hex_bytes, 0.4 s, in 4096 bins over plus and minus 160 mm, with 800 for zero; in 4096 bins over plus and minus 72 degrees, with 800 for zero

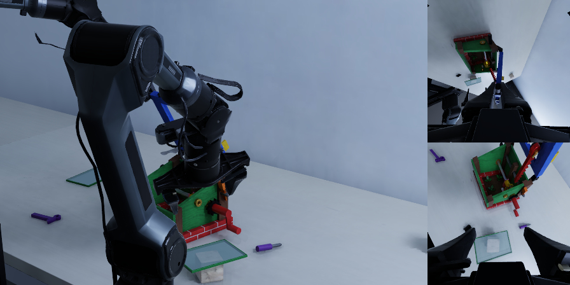R -22 447 1086, -3 85 53, 92 -18 35, 99. L -135 324 1335, 63 75 -20, 68 -42 60, 12. Camera 577, 0 31 95, 100 0 0

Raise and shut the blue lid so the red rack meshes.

800800800800800800000847673848800800800FFF
